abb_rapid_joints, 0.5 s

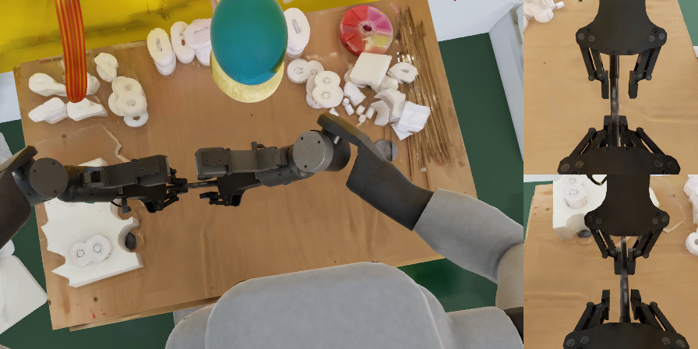R joints 15 21 -55 -89 -3 24 42, 280 101 109, 2 74 -67, 100 -4 -1, 25. L joints -50 59 100 -85 -33 -15 -37, 288 143 103, -5 -74 -67, -100 6 0, 9. Camera 108 30 1248, 15 -2 -99, -16 -99 0
T_ROB_R: MoveAbsJ [15.2,21.3,-55.5,-89.2,-2.7,24.0,41.7], vmax, fine, tool0;
T_ROB_R: g_MoveTo 25.4;
T_ROB_L: MoveAbsJ [-49.5,58.9,100.4,-85.2,-33.1,-15.4,-37.3], vmax, fine, tool0;
T_ROB_L: g_MoveTo 9.0;

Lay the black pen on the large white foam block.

T_ROB_R: MoveAbsJ [8.9,31.6,-48.9,-98.7,1.3,24.4,39.1], vmax, fine, tool0;
T_ROB_R: g_MoveTo 26.4;
T_ROB_L: MoveAbsJ [-49.0,63.5,100.6,-82.2,-33.3,-22.1,-41.0], vmax, fine, tool0;
T_ROB_L: g_MoveTo 0.0;
